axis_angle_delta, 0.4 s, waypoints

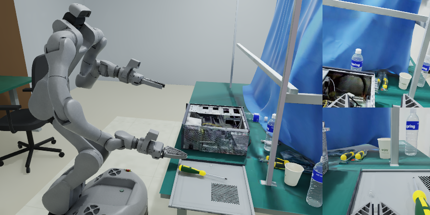R 592 -189 54, 98 -3 -17, -3 -100 0, 5. L 441 7 356, 97 -8 -25, -4 -99 16, 58. Base. Camera 664 -1263 703, -16 93 -34, 99 17 0

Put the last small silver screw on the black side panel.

right position: 0.0 0.1 -0.9; rotation: -0.71 0.59 0.37 0.5; gripper: 0.0
left position: 0.0 0.0 0.0; rotation: -0.60 0.65 -0.47 0.1; gripper: 6.0
base: 0.0 0.0 0.0
